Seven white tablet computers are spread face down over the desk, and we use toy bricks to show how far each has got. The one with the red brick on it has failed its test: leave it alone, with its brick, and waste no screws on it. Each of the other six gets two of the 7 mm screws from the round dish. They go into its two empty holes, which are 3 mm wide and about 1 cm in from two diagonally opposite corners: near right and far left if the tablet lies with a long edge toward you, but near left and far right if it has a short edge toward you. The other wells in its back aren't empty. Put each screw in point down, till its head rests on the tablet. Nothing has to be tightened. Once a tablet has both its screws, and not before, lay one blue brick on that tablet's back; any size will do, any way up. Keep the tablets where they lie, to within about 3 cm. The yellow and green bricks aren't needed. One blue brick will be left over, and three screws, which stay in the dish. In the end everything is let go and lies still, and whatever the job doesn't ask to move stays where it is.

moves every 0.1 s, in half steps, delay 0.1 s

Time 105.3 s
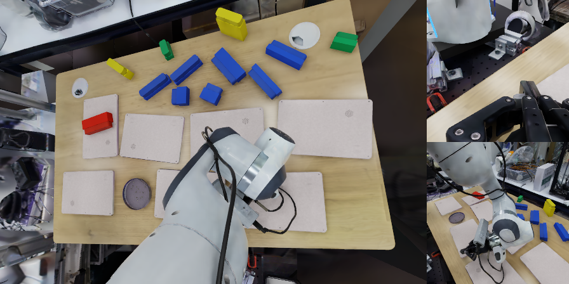C573 R462663203446542428422507563002e469533195

R494514487
R494514492
R498514497
R498514501
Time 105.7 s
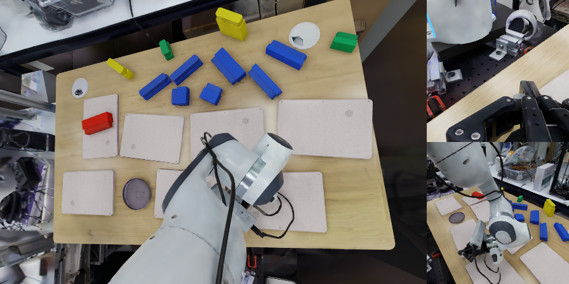C573 R461664201446543428422507563002e469532194

R500514503
R500514503
R500514503
R500514500
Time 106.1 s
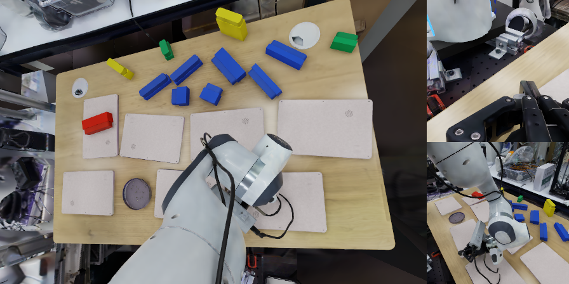C573 R461665202446543428422507563002e469532194

R500514500
R501516502
R501516502
R501516502
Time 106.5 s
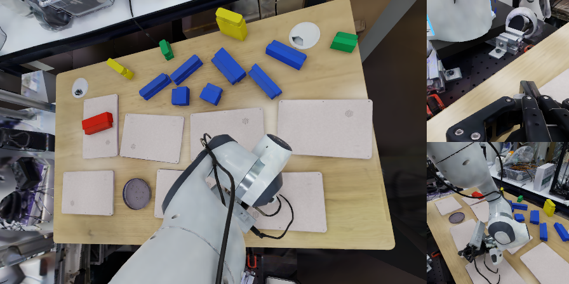C573 R461665201446544428422507563002e469533194

R501516502
R501516502
R501516502
R501516502
R500514503
R501510504
R502504506
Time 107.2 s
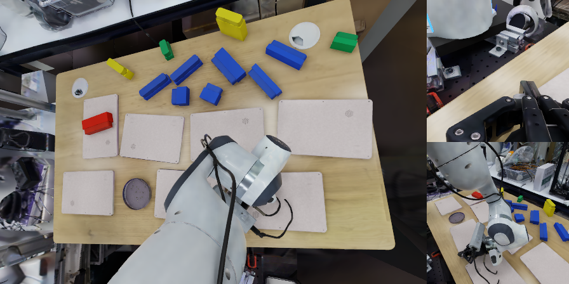C573 R461667201446543428422507562002e469534196

R505502507
R505500507
R503500505
hold
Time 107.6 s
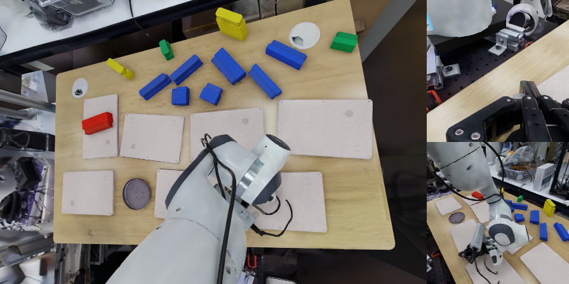C573 R461668202446544428422506562002e469535196

hold
hold
R502500499
R502502499
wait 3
R502504499
R502504499
R502506499
R502506499
R503506500
R503506500
R503506500
R503506500
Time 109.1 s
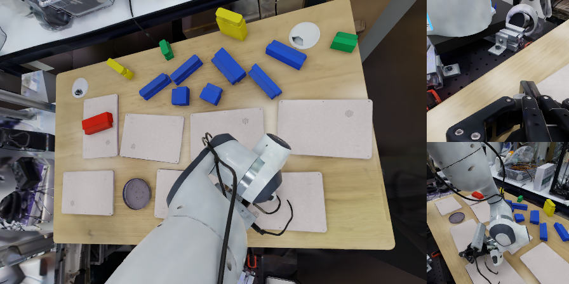C573 R461668202446543428422507562002e469535197

R503506500
R503506500
R503506500
R503506500
R503506500
R503506500
R502506499
R503506500
R502506499
R502506499
R503506500
R502500499
R499494498
R499490498
R499486498
R501480502
R503474508
R508468519
R514462530
R511462526
R508460526
R505462521
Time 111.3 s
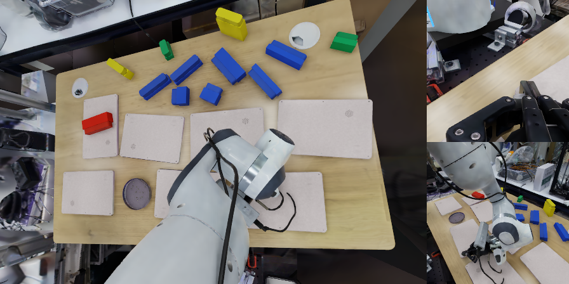C573 R464666206446545429422506563002e470535197

R504464519
R502468513
R502470510
R502470510493500500498
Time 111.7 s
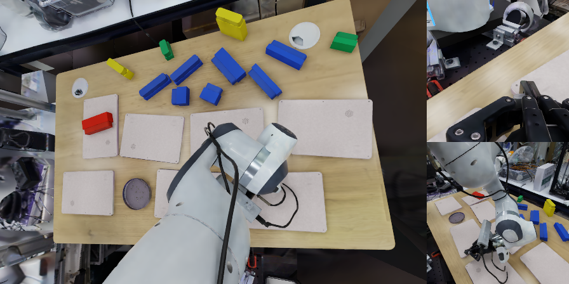C573 R465665209446545429422505562002e470535197

R504470512493500500498
R504472512494500499498
R502474510
R501474509
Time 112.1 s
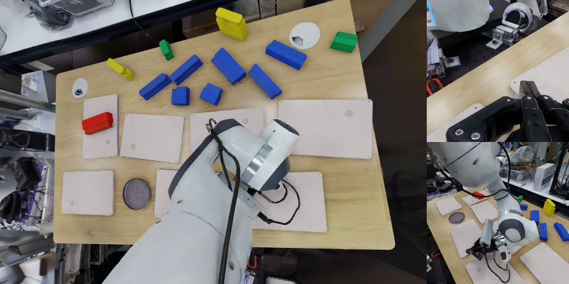C573 R466664211446545429422505562002e470536197

R498474504494500499498
R498474501494500499498
R497474500493500500498
R496474498493500500498
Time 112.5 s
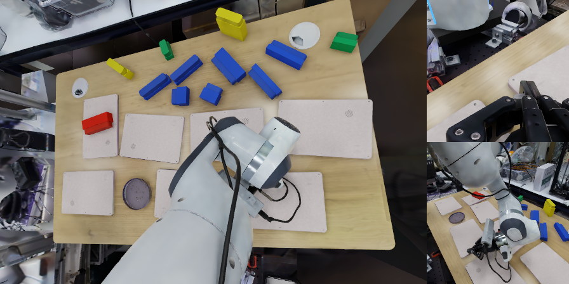C573 R466664212446545429422505562002e470536197

R496476498494500499498
R496476498
R497480500
R499482498
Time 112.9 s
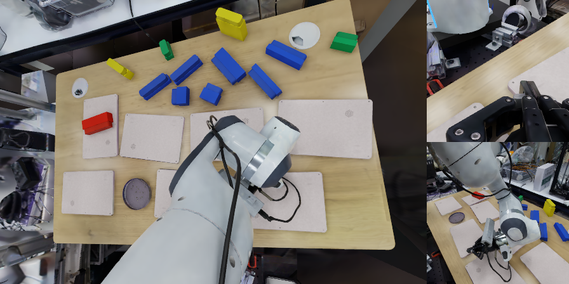C573 R466662212445543428422506562002e470536198

R499488498
R499490498
R499492498
R499494496
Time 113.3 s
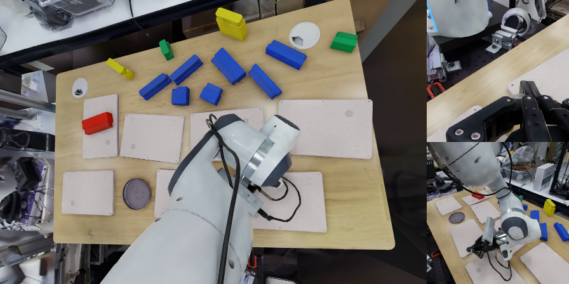C573 R465661212446543428422507562002e470536197

R499498496
R500500493
R498502494
R499502496
